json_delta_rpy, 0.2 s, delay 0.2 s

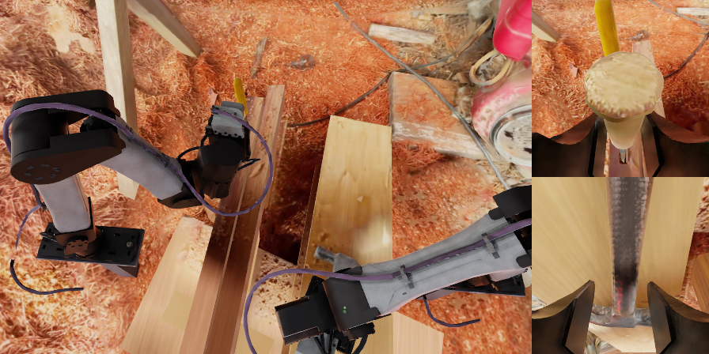R -80 -113 20, 0 -2 -100, 36 93 -2, 55. L 269 110 91, 99 -11 -13, -11 -99 1, 30. Camera -193 19 781, 44 2 -90, 7 -100 1

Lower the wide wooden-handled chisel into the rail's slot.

{"right": {"position": {"x": 0.0, "y": -0.2, "z": 0.6}, "grip": 0.63}, "left": {"position": {"x": 0.3, "y": 0.0, "z": 0.0}, "grip": 0.00}}
